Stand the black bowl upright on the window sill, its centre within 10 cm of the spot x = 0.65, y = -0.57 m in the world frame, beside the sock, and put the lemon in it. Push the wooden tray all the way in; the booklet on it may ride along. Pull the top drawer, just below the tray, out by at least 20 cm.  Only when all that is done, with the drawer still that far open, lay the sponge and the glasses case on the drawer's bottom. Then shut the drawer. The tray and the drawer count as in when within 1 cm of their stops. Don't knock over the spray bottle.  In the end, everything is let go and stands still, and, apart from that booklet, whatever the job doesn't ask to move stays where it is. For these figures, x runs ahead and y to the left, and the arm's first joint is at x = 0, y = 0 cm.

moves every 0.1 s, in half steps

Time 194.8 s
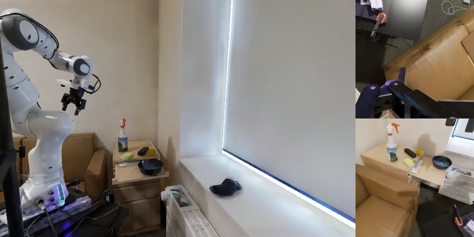C508 R340536507471594483407476526090e356456400

R525514505501506498460
R551530510501512498460
R553530511504512497463
R570538514504516497473
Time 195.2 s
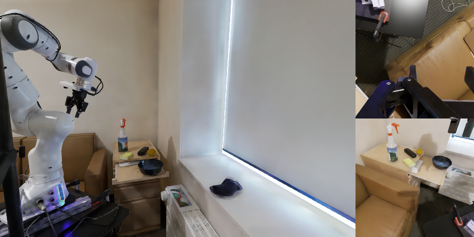C508 R343538508470594484408476530067e356456401

R576542515505516496483
R587548516506518494493
R568536513505512496500
R568538513505512496500
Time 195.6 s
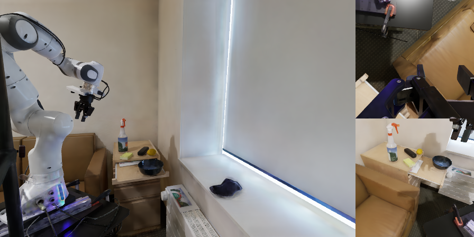C508 R354545510470595488411476539050e355456402

R575540514506514494500
R587546516506516494500
R569536511505512496500
R571538512505512496500
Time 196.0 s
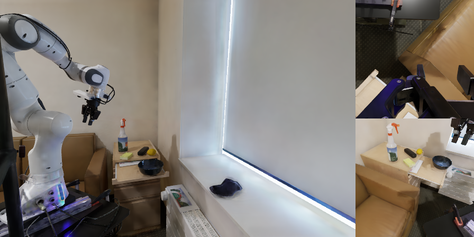C508 R363550512470595492414477545050e355455404

R575540514505514496500
R585546515506516494500
R569536511503512495500
R571538512503512495500
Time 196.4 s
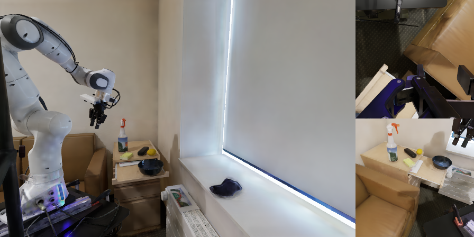C508 R374556514471596496418477553050e356454408

R576540515503512495500
R587546516506516494500
R569538511505512496500
R572540510503512495500
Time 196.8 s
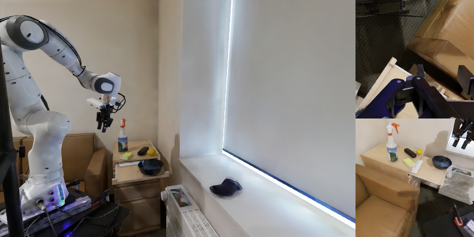C508 R383561516472596500422477558050e358453412

R576542512503512495500
R586546514504516493500
R570536509503510495500
R572540510503512495500
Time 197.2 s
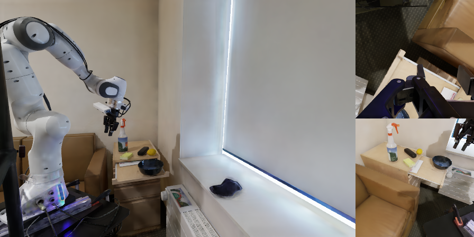C508 R393567517474596504427478565050e361452418

R577540513503512495500
R588544515504516493500
R571534512503510495500
R575536514503512495500
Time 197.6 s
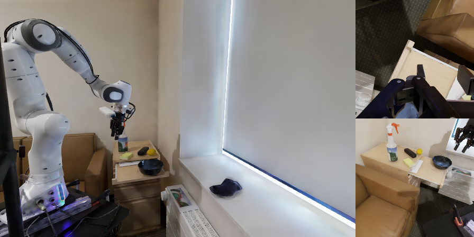C508 R403573518476597507432478570050e364452424

R579538519503514495500
R589542522505516496500
R570532518504512497500
R573536520504512497500
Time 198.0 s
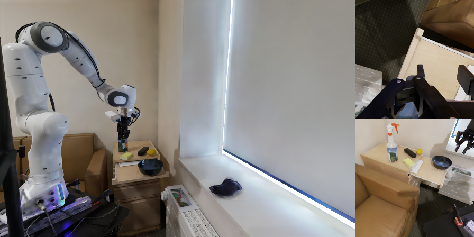C508 R413579519479597509437479575050e368452430

R578538525504514497500
R587542528506518497500
R570532523505514498500
R572536522505514498500
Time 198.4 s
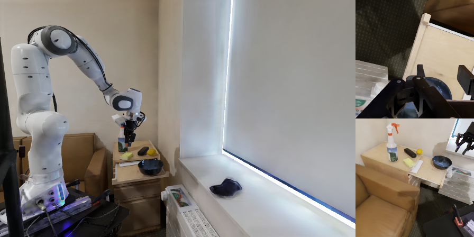C508 R423585521482598512443479580050e373453437

R577538522505514498500
R588544526506516497500
R571534521504512497500
R575538521504514497500
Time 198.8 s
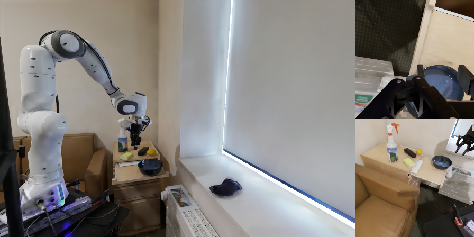C508 R432590523484598515450479584050e378455444

R579540523505516496500
R589544525506518497500
R572534519504512497500
R576538520504512497500
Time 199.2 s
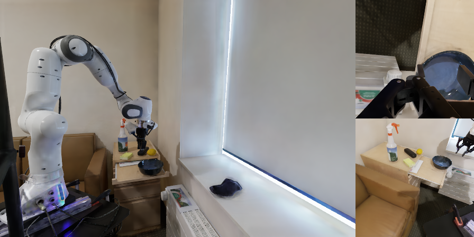C508 R441595525486597517456478587050e382458450

R579538523505514496500
R579538523506514497500
R573536520505514496500
R565532518505510496500
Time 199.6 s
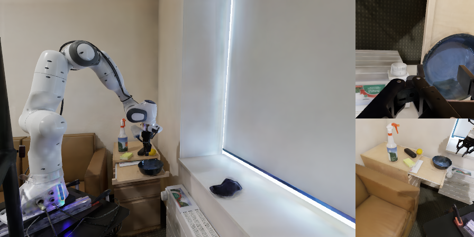C508 R451601527489597520463478590050e388462457

R557526516505508496500
R549520516505506496500
R542514514504506497500
R536510513504506497500
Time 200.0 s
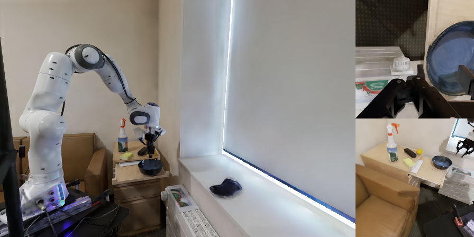C508 R456604528490597520466477591050e391465460

R534508512504504497500
R533508511504504497500
R532510509504504497500
R529508509504504497500
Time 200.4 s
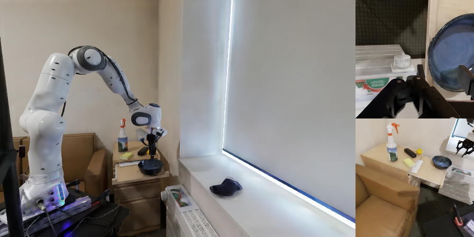C508 R458606528491597521468477592050e393466461

R523506508
R518502508
R515500506
R515498506
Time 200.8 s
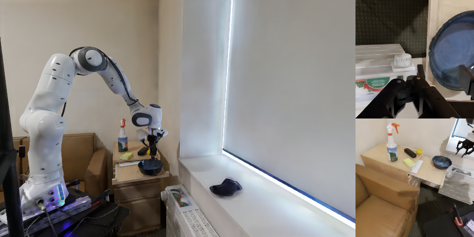C508 R459606529491597521469477592050e393467462

R515498506
R511500504
R508500502
R503502502
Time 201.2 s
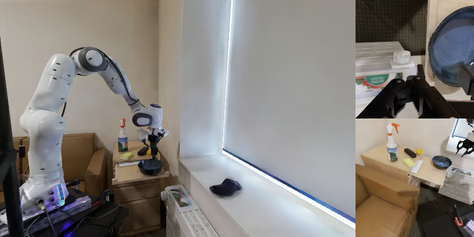C508 R461606529492597522469476592050e394467462

hold
hold
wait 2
R498528508
R497556514
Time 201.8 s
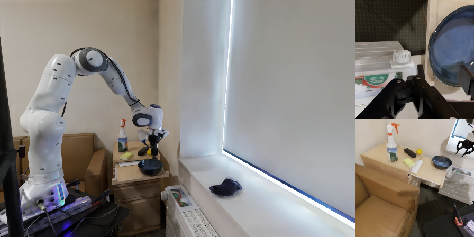C508 R461607530492597523469476592050e395468463

R497558514
R499574518
R502582522
R505586524
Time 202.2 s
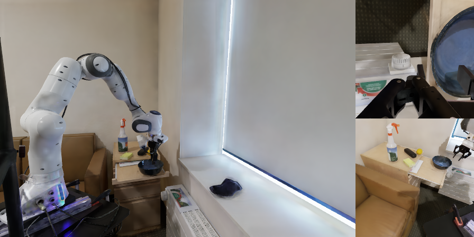C508 R460618532492597522469476592050e398473468

R505566519
R505560519
R504552518
R501546519
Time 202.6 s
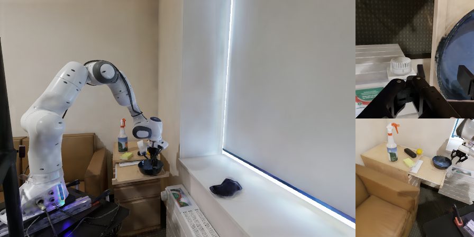C508 R460628534492597522469477592050e402480473

R500538516
R501534514
R502528513
R501522510
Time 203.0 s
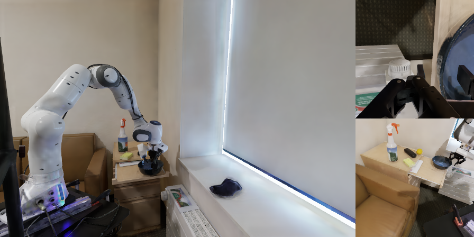C508 R460633535492597522469477592050e404483475

R501518510
R500516509
R500516509
R501514507
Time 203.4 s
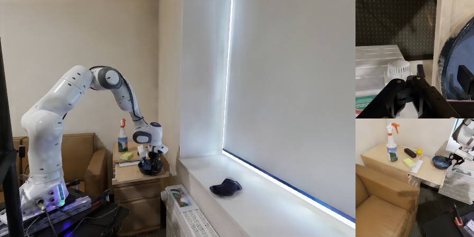C508 R460636536492597522469477592050e405485477

R499512506
R500508504
R500504504
R500500504503500499494
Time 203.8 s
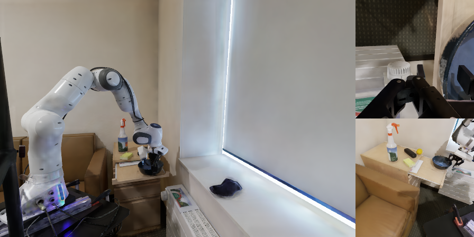C508 R460637536492597522469477592049e406486477

R500500504503500499494
R500498504502500501495
hold
hold
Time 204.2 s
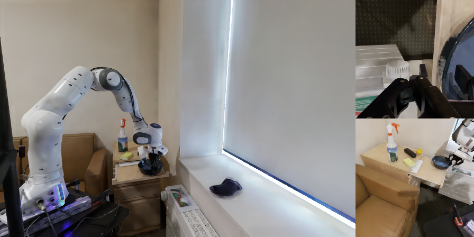C508 R460637537492597523469476592044e406487477

hold
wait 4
R498500499500500500460
R498500499500500500460
R498500499500500500460
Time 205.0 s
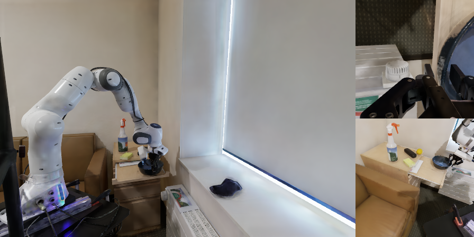C508 R460637537492597523469476592026e406486477

R498500499500500500470
R498500499500500500479
R499500497500500500489
R496502495497498501494
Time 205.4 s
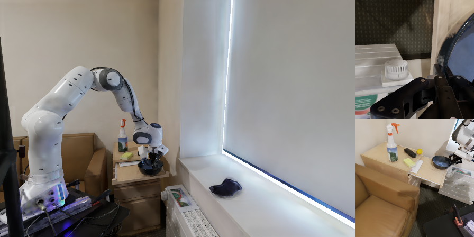C508 R460637537492597524469475592006e406486477

R497504494497498501494
R497504494497498501494
R497504494
R497504494
R497504494
R497504494
R497504494
R496504495
R496502495
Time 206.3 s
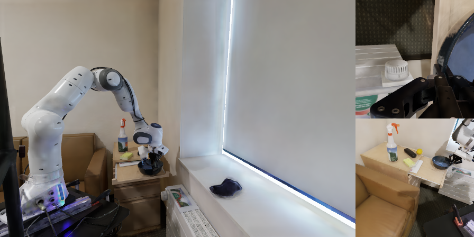C508 R460637537492597523469475592006e406486477

R497502496
R497502498
R497502498
R497502498
R497502498
R501470494498502499494
R504438489498504499494
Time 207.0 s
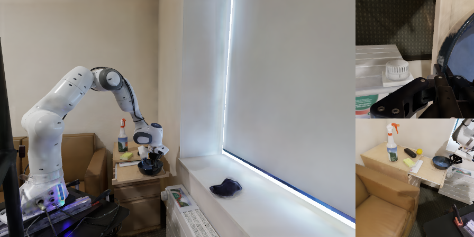C508 R461636536491597522467476592006e406486476

R521398479500510500494
R535360474503518499494
R566344468505526498494
R554366482508524498494
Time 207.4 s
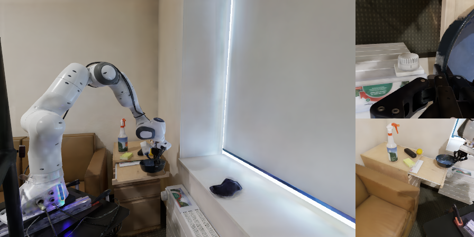C508 R467626530492598520472479594006e403480473

R566370480508528498494
R568394481507528499494
R578410479507530499494
R588418482508530498494
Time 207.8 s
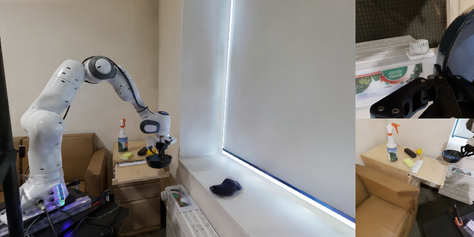C508 R476616523495598520482480596006e402476469

R570430498508524498494
R577432502510524499494
R583434503510524499494
R597434499510526499494
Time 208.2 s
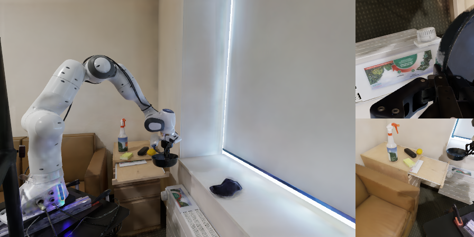C508 R485612519496598520492480598006e404476467

R585442504509522496494
R592448503509522496494
R597454503509524496494
R606454502508526498494
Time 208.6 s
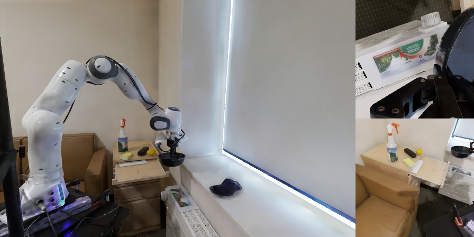C508 R494610515498598520499480598006e406477466

R592456508508522498494
R596458508509520496494
R604458507509522496494
R613458503509524496494
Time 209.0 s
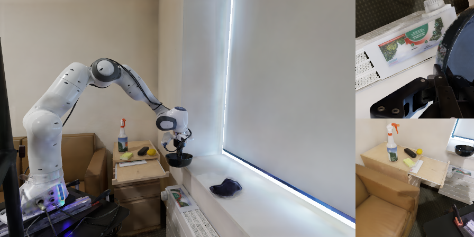C508 R504609511500598520507480598006e411480466

R595460510509520496494
R601462508509520496494
R605462508509520496494
R616462505509522496494
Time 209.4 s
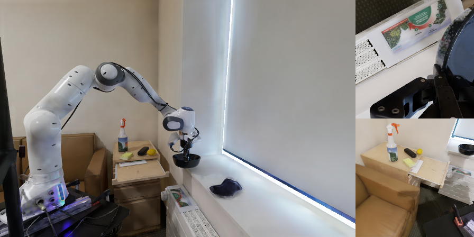C508 R517608507502598520515480597006e416486466

R600462510509520496494
R604462507509520496494
R606464507509520496494
R616462505507522495494
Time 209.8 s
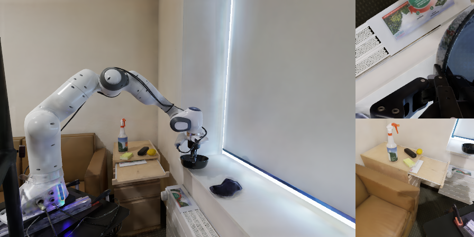C508 R526609503503598520521480596006e421491465

R600462510508518493494
R605466508508520493494
R605468508510520494494
R605468508509520496494
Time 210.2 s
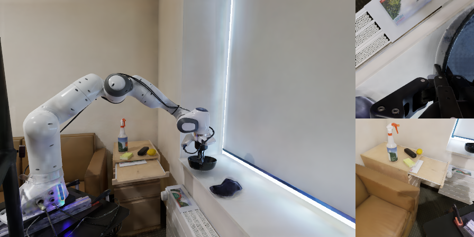C508 R538609500505598519529481594006e427499464

R591484509510516494494
R575496514510512494494
R559502521510510494494
R546492528510508494494
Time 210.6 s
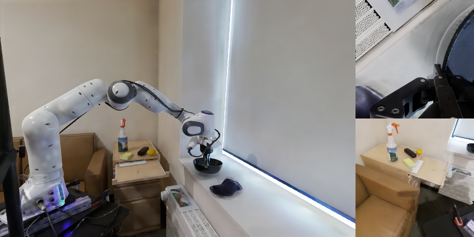C508 R545613497506598518532481593006e431507463

R539488533512508495494
R531496531512508495494
R528500527511508497494
R527502526511508497494
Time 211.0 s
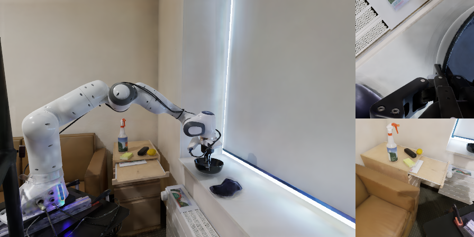C508 R546613498506598518532481593006e432509463

R525506525511508497494
R523510524511510497494
R523514524511510497494
R523516524511510497494
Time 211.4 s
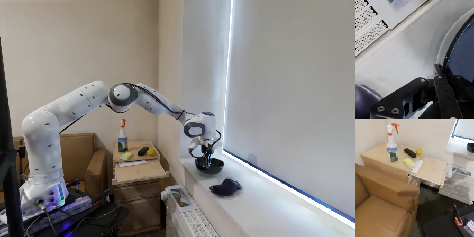C508 R547614498506598518532481593006e432509462

R522514526511510497494
R520514525511510497494
R520512525511508497494
R520512525511508497494
R520512525511508497494
R520512525511508497494
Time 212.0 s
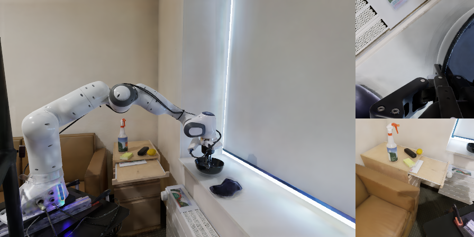C508 R547614498506598518532481593006e433510462

R519512524511508497494
R518512521509508496494
R516510520508508498494
R515510518506508497494
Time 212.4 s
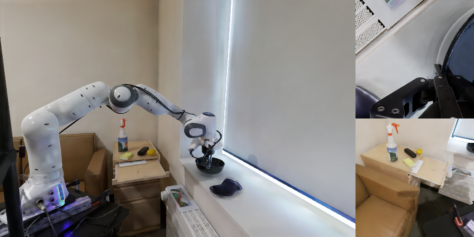C508 R548615499506598520533479592006e433511462

R515510518506506497494
R514510517506506497494
R514510517506506497494
R509506512505504498494
R505504507504502497494
R503502504503500499494
R498500499500498500494
hold
R498500499500498500538
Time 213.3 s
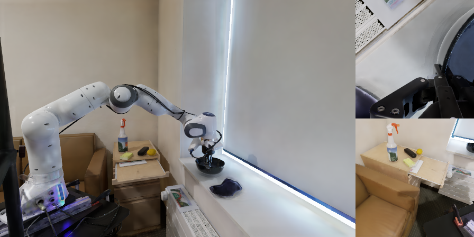C508 R548615499506598519533480592007e433511462

R498500499500498500538
R498498499500498500536
R503490502501500498526
R504482505502500497517
